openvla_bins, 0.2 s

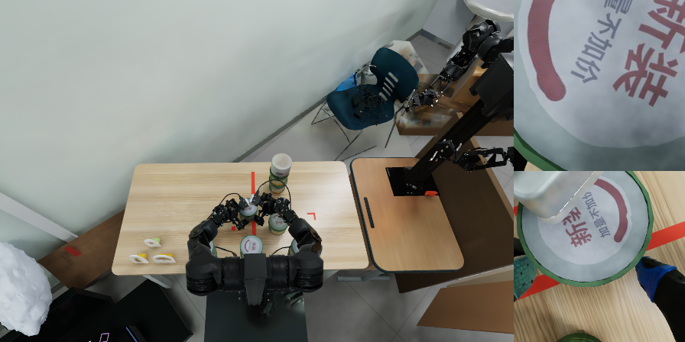R -13 193 1334, -61 21 76, 33 -81 49, 82. L -67 223 1380, 48 17 86, 52 74 -43, 83. Camera 1322, 2 -51 -86

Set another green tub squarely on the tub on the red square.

127 128 128 128 128 129 178 127 128 128 128 128 129 165
